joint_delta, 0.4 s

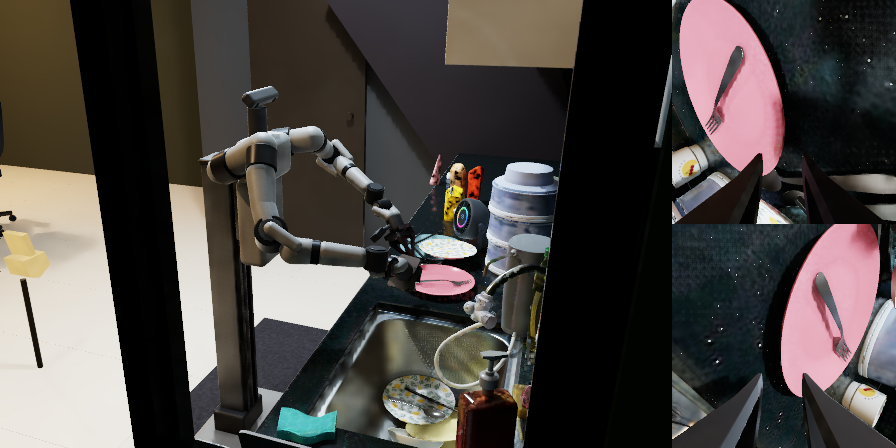R joints -26 33 -27 -84 -57 -51 -34, 556 -65 57, 24 66 -71, 24 67 70, 27. L joints -7 72 -30 -130 -40 3 -33, 490 155 58, 53 -39 -75, -61 44 -66, 28. Torso joints 677. Base. Camera 862 -1637 827, -31 89 -34, 94 33 0

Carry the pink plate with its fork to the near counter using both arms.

R503481500517477499511501 L500472500521482497500501 B500500500
